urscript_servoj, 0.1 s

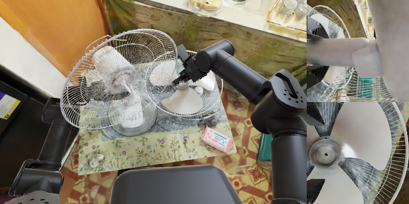R joints -74 -22 84 -59 -87 63 -16, 581 -134 88, 26 8 -96, 52 -85 7, 98. L joints -15 31 -13 -75 20 -12 -72, 474 145 195, 24 -95 -17, -97 -23 -10, 49. Camera 143 21 898, 35 1 -94, 2 -100 0
servoj([-1.3001, -0.3905, 1.4582, -1.0265, -1.5150, 1.1000, -0.2728]) # right
rq_move(24) # right
servoj([-0.2635, 0.5392, -0.2248, -1.3048, 0.3512, -0.2037, -1.2555]) # left
rq_move(139) # left

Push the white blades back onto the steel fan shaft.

servoj([-1.3010, -0.3936, 1.4563, -1.0272, -1.5174, 1.1008, -0.2768]) # right
rq_move(25) # right
rq_move(205) # left
